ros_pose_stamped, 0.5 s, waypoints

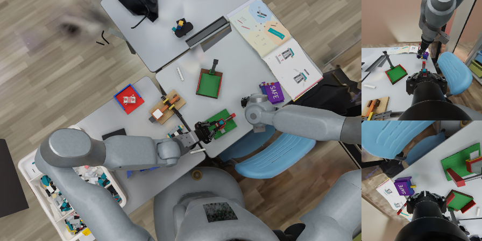R 491 -251 69, 39 -17 -91, 2 98 -17, 7. L 378 -91 131, 35 -76 -54, -90 -43 1, 16. Camera 257 85 1165, 14 -2 -99, -10 -100 0
right_pose: {position: {x: 0.4914, y: -0.2506, z: 0.0688}, orientation: {x: -0.009, y: 0.976, z: -0.088, w: 0.198}}
right_gripper: {position: 0.0073}
left_pose: {position: {x: 0.3783, y: -0.0909, z: 0.1307}, orientation: {x: 0.742, y: -0.469, z: 0.403, w: 0.259}}
left_gripper: {position: 0.0159}

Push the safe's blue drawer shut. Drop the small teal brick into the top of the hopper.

right_pose: {position: {x: 0.5102, y: -0.1793, z: 0.0730}, orientation: {x: 0.072, y: 0.982, z: -0.052, w: 0.166}}
right_gripper: {position: 0.0171}
left_pose: {position: {x: 0.3777, y: -0.0905, z: 0.1300}, orientation: {x: 0.744, y: -0.464, z: 0.404, w: 0.260}}
left_gripper: {position: 0.0264}
